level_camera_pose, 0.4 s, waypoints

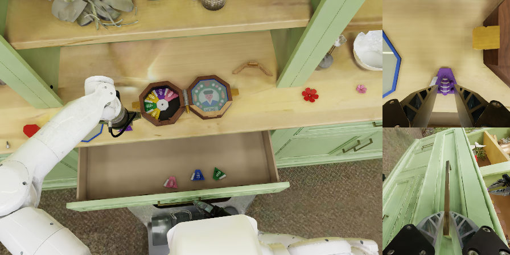R 22 1168 130, -81 19 55, -3 -96 29, 9. L -239 1008 378, -1 99 13, 99 0 11, 23. Camera 1233, 0 94 34, 100 0 0
R505792283419519555497404529009 L440752345499599513599500511023

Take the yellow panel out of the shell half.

R505792281418519554497404529000 L450740350503599513599500483024
